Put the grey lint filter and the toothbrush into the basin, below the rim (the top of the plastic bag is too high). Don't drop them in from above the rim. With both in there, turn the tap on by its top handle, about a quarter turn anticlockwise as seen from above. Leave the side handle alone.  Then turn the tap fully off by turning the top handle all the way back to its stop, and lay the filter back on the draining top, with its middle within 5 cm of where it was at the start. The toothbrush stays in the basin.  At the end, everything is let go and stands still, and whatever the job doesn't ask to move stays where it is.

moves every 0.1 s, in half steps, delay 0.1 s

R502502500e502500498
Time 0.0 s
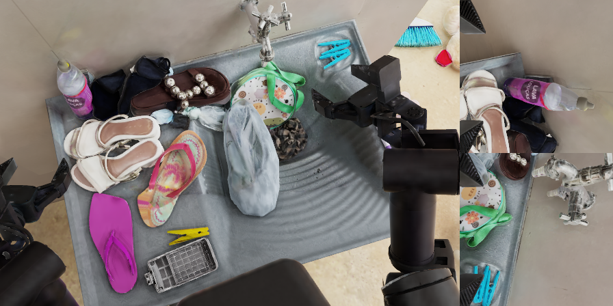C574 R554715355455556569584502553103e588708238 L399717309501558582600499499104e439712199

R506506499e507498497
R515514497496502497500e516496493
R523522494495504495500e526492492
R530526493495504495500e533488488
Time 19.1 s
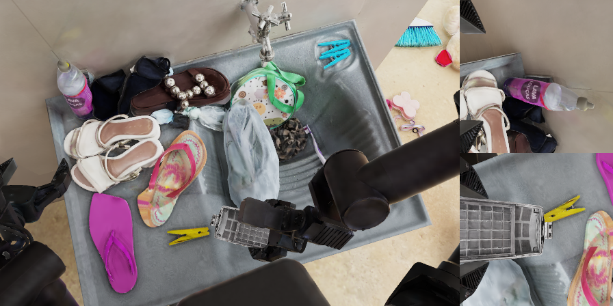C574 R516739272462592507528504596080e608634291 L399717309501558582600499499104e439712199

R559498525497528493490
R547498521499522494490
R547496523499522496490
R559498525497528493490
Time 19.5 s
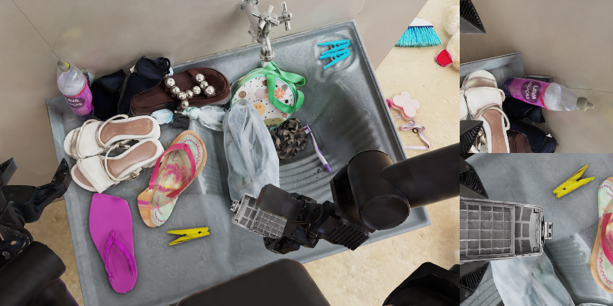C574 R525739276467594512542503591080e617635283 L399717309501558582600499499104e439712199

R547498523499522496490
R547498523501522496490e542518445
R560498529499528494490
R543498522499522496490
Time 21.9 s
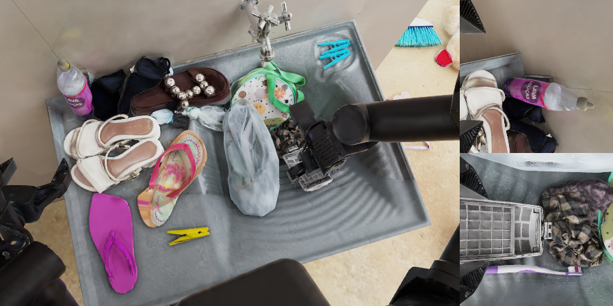C574 R552772312503600497592498539080e600641296 L399717309501558582600499499104e439712199

R497522506
R495518503
R498516502
R497514504
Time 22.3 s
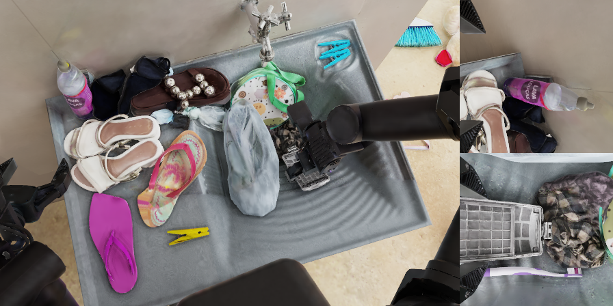C574 R552775312504600496592497538080e597644297 L399717309501558582600499499104e439712199

R497514506
R497516506
R498510502
R498504500500500500523
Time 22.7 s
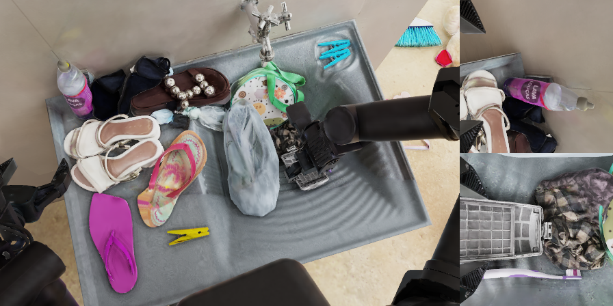C574 R552778313505600496592497538080e596645298 L399717309501558582600499499104e439712199

R498500502500500500523
R498500502500500500521
R498500500500500502511
hold
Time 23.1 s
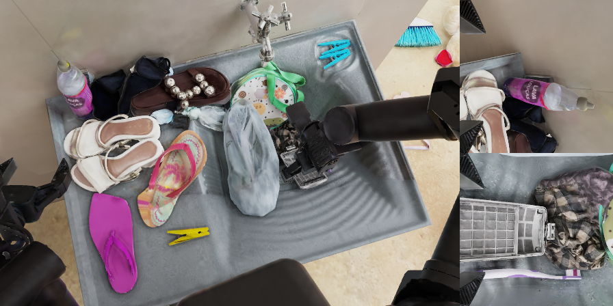C574 R552778313504600496592498538101e596645298 L399717309501558582600499499104e439712199

hold
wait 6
R500452500
R500404502
R489382518508508503482
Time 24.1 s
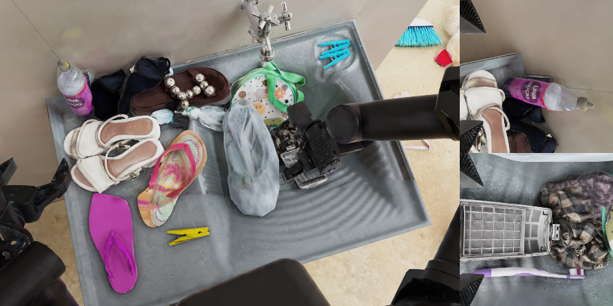C574 R553769312505600495592498538103e600641295 L399717309501558582600499499104e439712199

R484380523513512504482
R482382521517516505484
R479382525519518507492
R479382525519520507500
